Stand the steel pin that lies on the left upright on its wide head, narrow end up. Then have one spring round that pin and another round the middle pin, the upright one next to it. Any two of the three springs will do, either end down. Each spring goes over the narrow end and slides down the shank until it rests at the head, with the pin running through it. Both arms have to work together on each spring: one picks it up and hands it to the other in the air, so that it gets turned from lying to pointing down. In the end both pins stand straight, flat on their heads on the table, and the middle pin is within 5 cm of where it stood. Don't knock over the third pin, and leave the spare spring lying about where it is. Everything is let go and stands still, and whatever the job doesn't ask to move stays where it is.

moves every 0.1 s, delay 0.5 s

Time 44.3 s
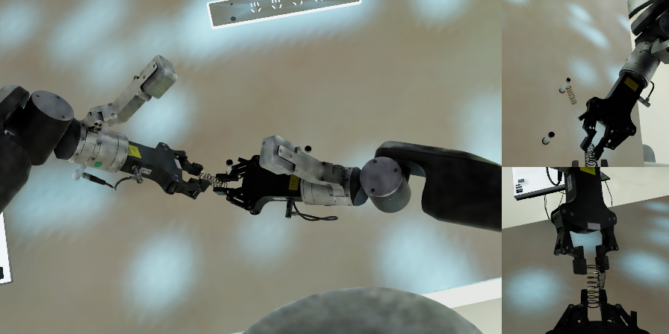C571 R482740328408537515516500599015e607677292 L478735326574567497533459415029e403654264

L501498501500500499494
R500500499500500500517 L501498501
R500501499500500500517 L501498501
R499500499500500500513
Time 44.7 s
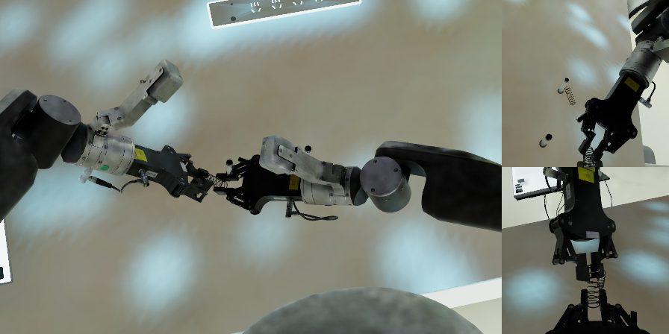C571 R482740328408537515516500599015e608677292 L479735326575567497533459415016e403655264

R499500499
hold
hold
hold
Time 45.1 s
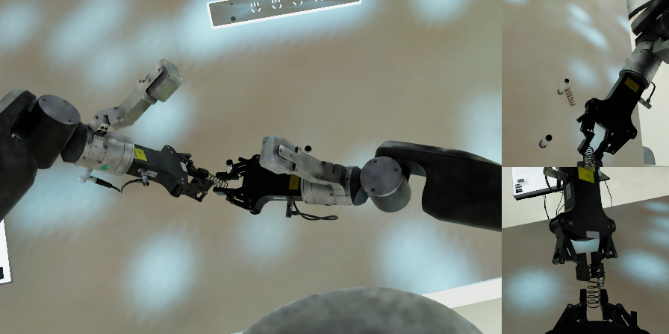C571 R482740328409537515516500599028e608677292 L479735326575566497532459415016e403655264

R514496497
R528491495500501500500
R524492499
R521504501500509499500 L503500504502500508490
R525514501499516499500 L506499509503500515490
R526522498498518498500 L510495510504501516490
